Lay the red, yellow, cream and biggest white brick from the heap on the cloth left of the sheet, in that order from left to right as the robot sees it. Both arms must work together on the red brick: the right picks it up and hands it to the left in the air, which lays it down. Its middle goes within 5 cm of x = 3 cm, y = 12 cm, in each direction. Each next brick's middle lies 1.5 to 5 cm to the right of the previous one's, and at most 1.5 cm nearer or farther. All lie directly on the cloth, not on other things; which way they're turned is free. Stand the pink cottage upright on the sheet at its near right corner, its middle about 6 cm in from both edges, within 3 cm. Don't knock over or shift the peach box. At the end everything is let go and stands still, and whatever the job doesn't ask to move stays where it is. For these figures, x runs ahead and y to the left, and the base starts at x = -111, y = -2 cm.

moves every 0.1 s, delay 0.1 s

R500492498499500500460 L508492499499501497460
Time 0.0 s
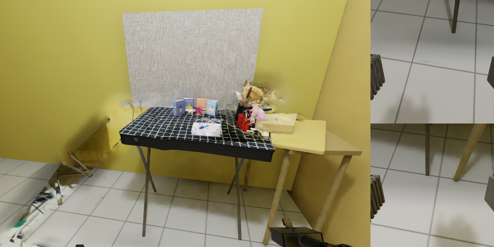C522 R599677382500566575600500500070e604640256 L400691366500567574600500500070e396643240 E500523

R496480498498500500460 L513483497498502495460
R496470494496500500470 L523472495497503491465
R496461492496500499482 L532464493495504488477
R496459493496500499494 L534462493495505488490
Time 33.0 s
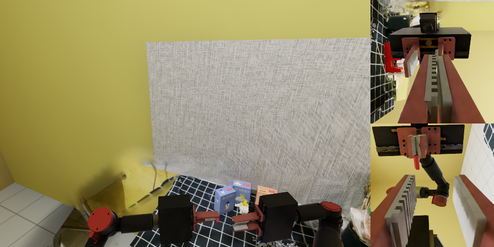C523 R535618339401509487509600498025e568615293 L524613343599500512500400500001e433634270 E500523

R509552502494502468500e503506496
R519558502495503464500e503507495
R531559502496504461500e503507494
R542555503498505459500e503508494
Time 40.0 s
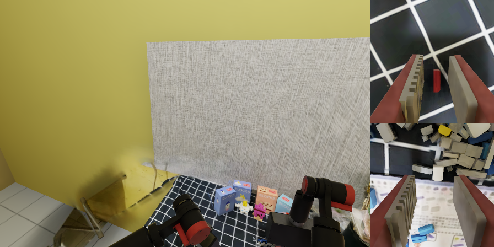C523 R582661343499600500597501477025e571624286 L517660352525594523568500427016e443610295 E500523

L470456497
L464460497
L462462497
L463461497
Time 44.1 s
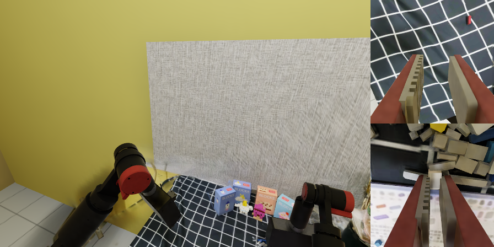C523 R583666342500600500597500477006e572626284 L488624349525594524569500427016e432606303 E500523

R500496500
R500492500
R500478500
R500464500
R500477501
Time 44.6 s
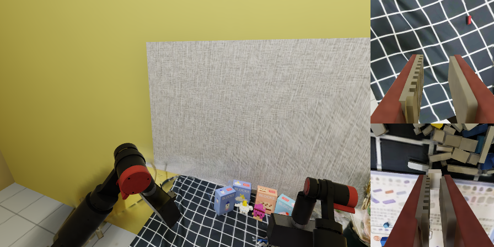C523 R583659342499600499597501477006e572624286 L488624349525594524569500427016e432606303 E500523

R500495501
hold
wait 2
R494500502e498499500
R475503506e490496500
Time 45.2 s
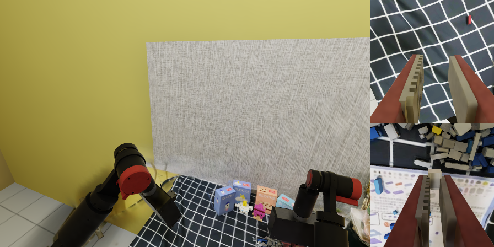C523 R583655343499600501597501477006e572622288 L488624349525594524569500427016e432606303 E500523

R452505510e480493498
R434506510499499501494e474490498
R424506507e471488497
R422506501e471488494
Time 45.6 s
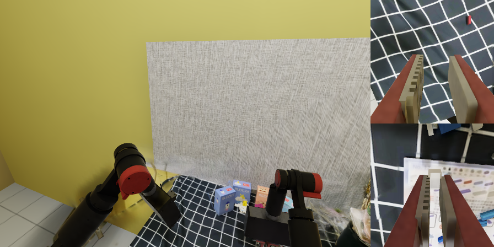C523 R561659346500600498597500476006e563619287 L488624349525594524569500427016e432606303 E500523

R429505496e474489493
R444503494501499499494e480491494
R466501495e488494496
R487500498e495498498
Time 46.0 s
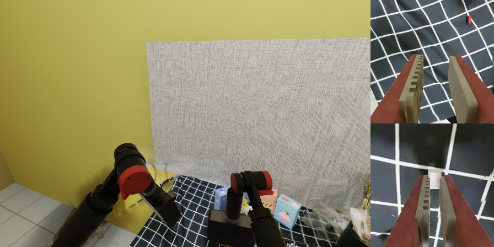C523 R534661344500600499597500477006e554615285 L488624349525594524569500427016e432606303 E500523

hold
hold
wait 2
R501503500
R501507500500501501494
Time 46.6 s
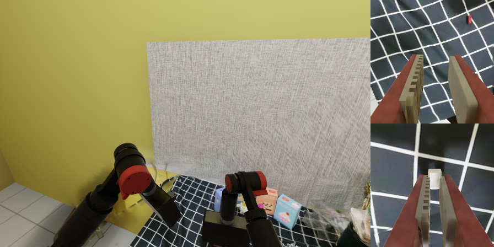C523 R531661344500600500597500477006e552615285 L488624349525594524569500427016e432606303 E500523

R500508500
R500508500
R500508500
R500507500
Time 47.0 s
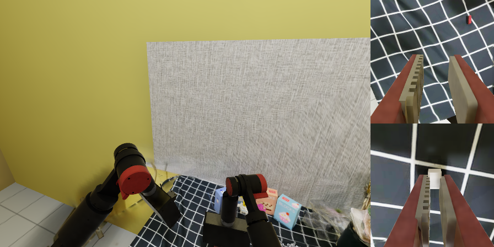C523 R532664345500600500597500476006e553616284 L488624349525594524569500427016e432606303 E500523

R500504500
R500503500
R500502500500500500514
R500500500500500500509
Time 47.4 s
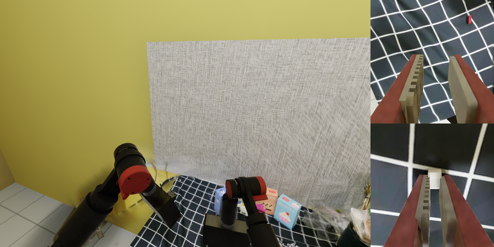C523 R532665345500600500597500476009e553616283 L488624349525594524569500427016e432606303 E500523

hold
hold
hold
hold
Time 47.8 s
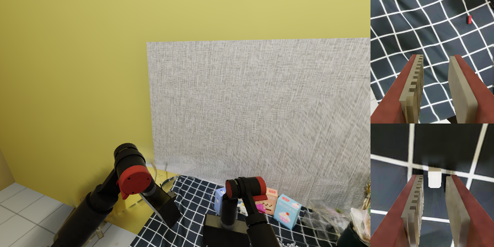C523 R532666345500600500597500476015e553616284 L488624349525594524569500427016e432606303 E500523

hold
R500494500
R500488500
R500477500500500500511
R500468500500500500511e502490513
R500481501e503494509
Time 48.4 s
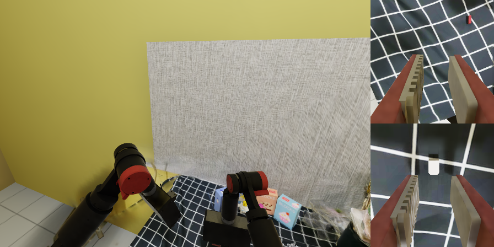C523 R532659344499600499597500476024e553614285 L488624349525594524569500427016e432606303 E500523

R501496501
hold
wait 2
R515502504500503500500e507503503
R552509513499512500500e525510508
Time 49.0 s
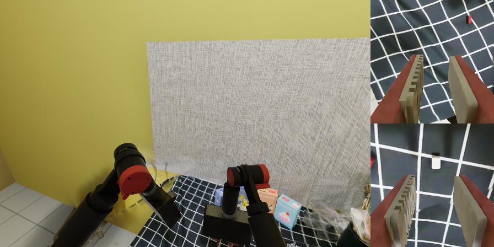C523 R532655345499600500597501476026e553613287 L488624349525594524569500427016e432606303 E500523

R593515518498522501500e545517511
R616514514500526500500e556520510
R610510505501524498500e553518505
R574505499501516498500e536510502
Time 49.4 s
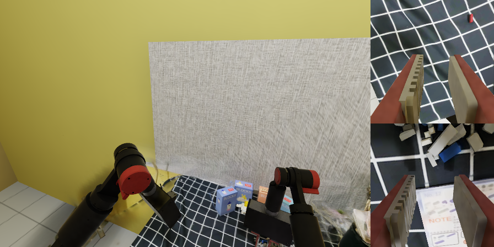C523 R573660351499600500584501446026e571620291 L488624349525594524569500427016e432606304 E500523

R529501498500506499500e515504500
R505500499
hold
hold
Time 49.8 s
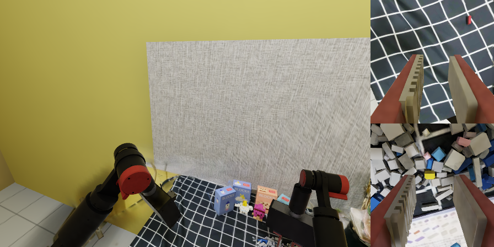C523 R586661350500600500578500438026e580622291 L488624349525594524569500427016e432606303 E500523

hold
R499501500500499500488
R498503500500499500488
R498504500500500500495
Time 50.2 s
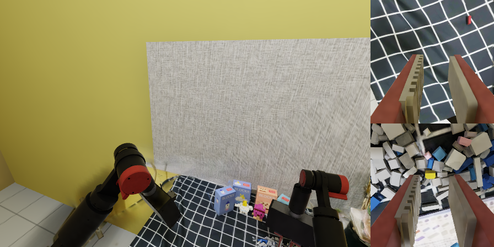C523 R586661350500600500579500438017e579622291 L488624349525594524569500427016e432606303 E500523

R499502500
R499502500
R499503500
R500504500
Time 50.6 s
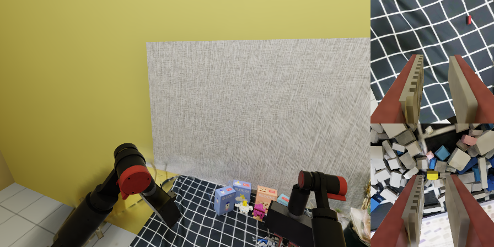C523 R585663350500600500579500439015e579623291 L488624349525594524569500427016e432606303 E500523

R500503500
R500502500
R500503500
R500504500
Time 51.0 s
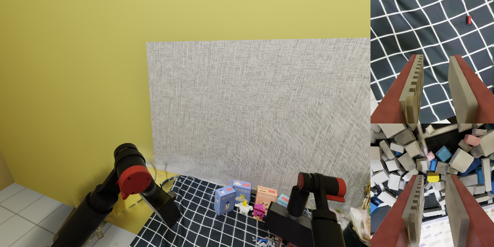C523 R585664350500600500579500439015e579623290 L488624349525594524569500427016e432606303 E500523

R500503500
R500502500
R500502500
R500503500
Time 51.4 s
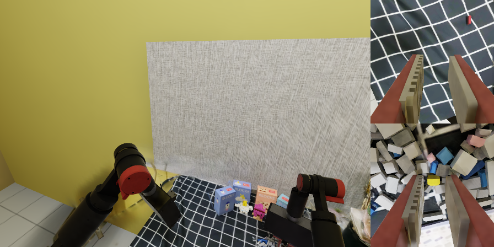C523 R585665350501600500579499439015e579623290 L488624349525594524569500427016e432606303 E500523

R500503500
R500503499
R500503500
R500500500
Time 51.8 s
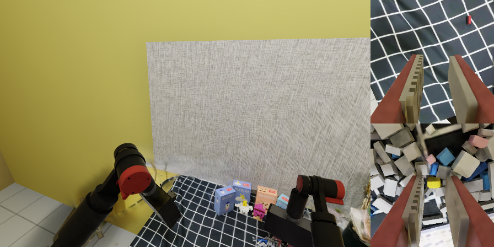C523 R585666350501600500579500439014e579624289 L488624349525594524569500427016e432606303 E500523

R500500500
R500500500
R500499500
R500498499
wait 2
R500499500
R500499500500500500485
R500500500500500500486
R500500500500500500494
R500499500500500500494
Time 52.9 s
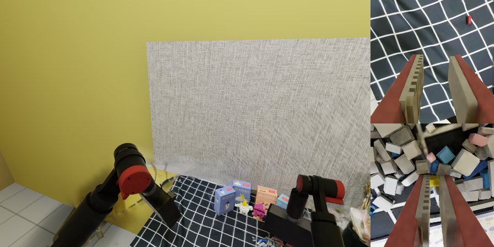C523 R585666350500600500579500439006e579624290 L488624349525594524569500427016e432606303 E500523

R500499500500500500494
R500496500
R500492500
R500478500
R500465500
R500477501
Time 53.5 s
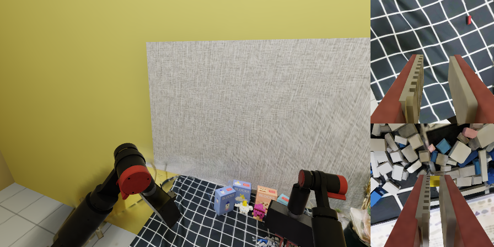C523 R584659350499600499579500439006e579622291 L488624349525594524569500427016e432606303 E500523

R500494501
hold
hold
R487502502500498500494e494498500
R452506506499494501494e478494499
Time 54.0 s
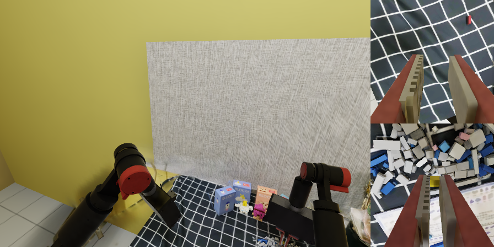C523 R584655351500600500579500439006e577619294 L488624349525594524569500427016e432606303 E500523

R412509507499489501494e461488497
R387508500500486501494e451483493
R385506490501485500494e450481490
R403503483501487499494e458483489
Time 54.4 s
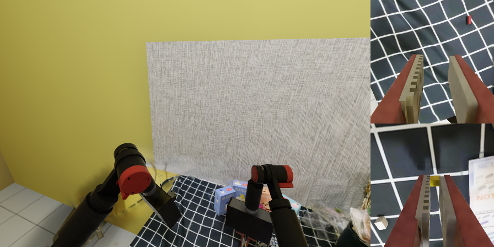C523 R545660351500600498588499452006e563615292 L488624349525594524569500427016e431606303 E500523

R440501486501493500494e474488492
R478500494e491496497
R496500499
hold
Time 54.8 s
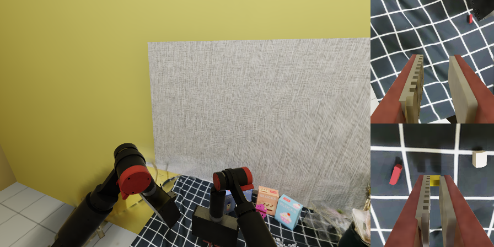C523 R523661346500600499592500461006e553611289 L488624349525594524569500427016e432606303 E500523

hold
hold
R501503500
R501507501
R500508501
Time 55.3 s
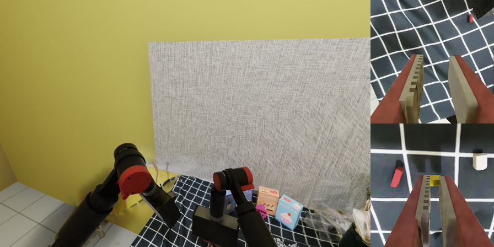C523 R524661347500600500592500461006e553611289 L488624349525594524569500427016e432606303 E500523

R500508500
R500508500
R500507500
R500504500
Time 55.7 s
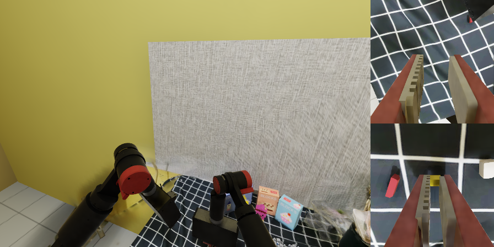C523 R524664347500600500592500461006e553612288 L488624349525594524569500427016e432606303 E500523

R500503500
R500501500499499500514
R500500499499499500509
hold
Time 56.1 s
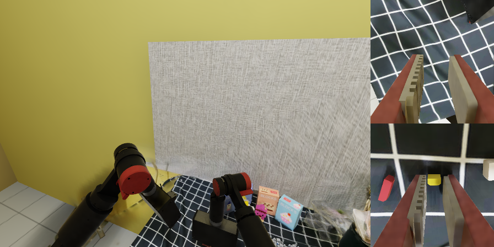C523 R524666347500600499592500461014e553612288 L488624349525594524569500427016e432606303 E500523

hold
hold
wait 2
R500494500
R500488500
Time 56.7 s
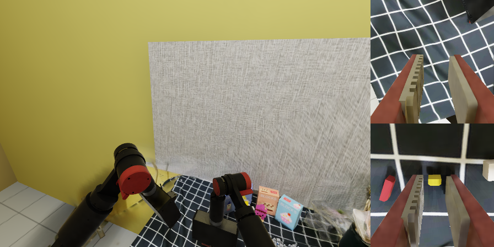C523 R524666347500600499592500461015e553612288 L488624349525594524569500427016e432606303 E500523

R500477501501500500511
R500468501500500500511
R500480501
R500495500
